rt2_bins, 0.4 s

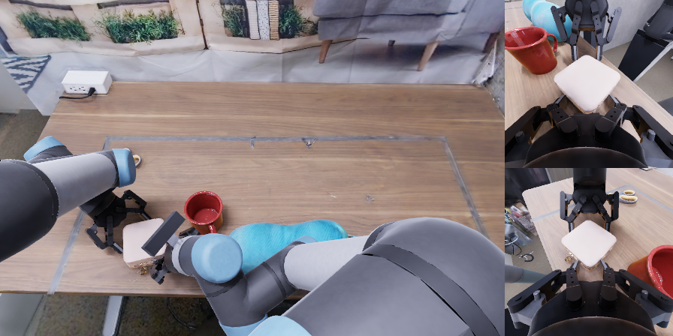R 386 249 43, 33 52 -79, 84 -54 0, 42. L 440 336 16, -39 -60 -70, -84 54 1, 85. Camera 91 47 795, 58 0 -81, 1 -100 0

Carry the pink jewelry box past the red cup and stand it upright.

0 128 128 128 128 130 128 129 129 129 129 129 127 127 0
